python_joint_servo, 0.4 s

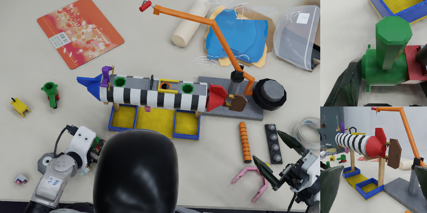R joints 26 -63 -10 3 87 -34 71, 207 -258 191, 68 70 21, 71 -70 0, 81. L joints -3 40 0 -27 -22 43 -16, 288 158 13, 74 -35 -58, -49 -87 -10, 56. Camera -101 -28 893, 50 1 -87, 3 -100 0
right.servo_j([0.451, -1.096, -0.177, 0.061, 1.521, -0.599, 1.240])
right.gripper.move(0.081)
left.servo_j([-0.058, 0.701, -0.001, -0.474, -0.392, 0.759, -0.278])
left.gripper.move(0.056)

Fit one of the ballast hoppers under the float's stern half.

right.gripper.move(0.082)
left.servo_j([-0.051, 0.739, 0.090, -0.656, -0.461, 0.897, -0.267])
left.gripper.move(0.049)
